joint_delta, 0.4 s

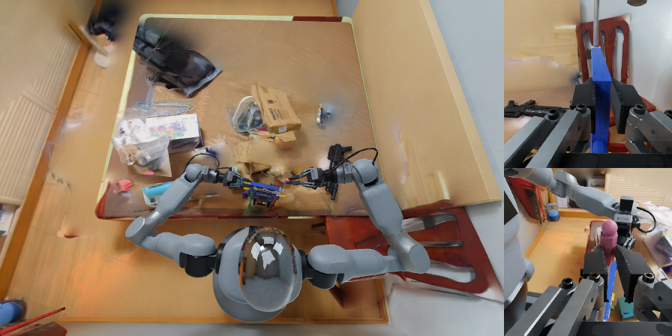R joints -24 14 3 113 68 -16 -73, 312 -97 595, -14 95 -27, 99 15 3, 13. L joints 43 -31 6 -103 -58 -9 67, 332 53 427, -12 -99 0, -99 12 -2, 16. Camera 68 44 1454, 32 2 -95, 8 -100 1

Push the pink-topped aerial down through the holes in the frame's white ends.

R499494486501499515504487 L500500500500500500500484
